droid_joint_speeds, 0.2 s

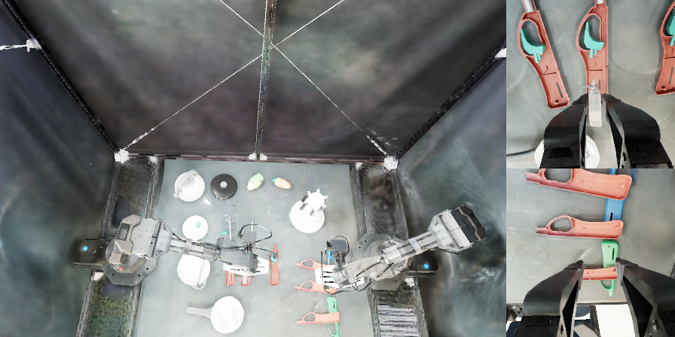R joints 22 -20 41 -1 68 112, -91 -250 132, 0 0 -100, 1 -100 0, 31. L joints -6 22 6 0 63 -93, -53 38 65, -1 0 -100, -6 -100 0, 12. Camera -206 45 1264, 42 -2 -91, 2 -100 3

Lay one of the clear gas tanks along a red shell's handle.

[0.00, 0.00, 0.00, 0.00, 0.00, 0.00, 0.50, 0.00, 0.00, -0.01, -0.01, 0.01, -0.01, 1.00]
